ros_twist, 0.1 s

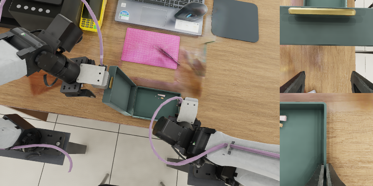R 153 -153 18, 58 0 -81, 0 -100 0, 3. L 181 140 126, -1 -49 -87, -100 -1 2, 55. Camera 3 11 705, 30 -2 -95, 15 -99 7

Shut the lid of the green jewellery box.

right_twist: {linear: {x: 0.000, y: 0.000, z: 0.000}, angular: {x: 0.00, y: 0.00, z: 0.00}}
right_gripper: {position: 0.000}
left_twist: {linear: {x: -0.010, y: -0.135, z: 0.061}, angular: {x: 0.01, y: 0.02, z: -0.06}}
left_gripper: {position: 0.056}
